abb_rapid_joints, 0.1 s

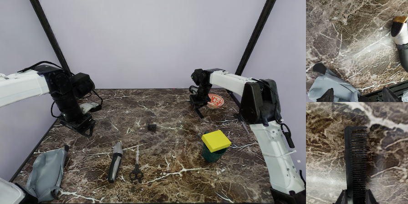R joints 20 142 127 -64 2 5, 505 -255 34, 19 2 -98, 19 -98 2, 22. L joints -26 89 79 -80 0 0, 240 281 151, -1 1 -100, -45 -89 0, 63. Camera -88 1 581, 76 0 -65, 0 -100 -1
T_ROB_R: MoveAbsJ [20.0,141.6,126.8,-64.1,2.2,4.8], vmax, fine, tool0;
T_ROB_R: g_MoveTo 22.0;
T_ROB_L: MoveAbsJ [-26.3,89.4,79.0,-80.1,-0.4,0.1], vmax, fine, tool0;
T_ROB_L: g_MoveTo 63.2;

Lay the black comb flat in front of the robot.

T_ROB_R: MoveAbsJ [23.9,131.1,118.3,-63.1,3.2,9.6], vmax, fine, tool0;
T_ROB_R: g_MoveTo 0.0;
T_ROB_L: g_MoveTo 64.4;
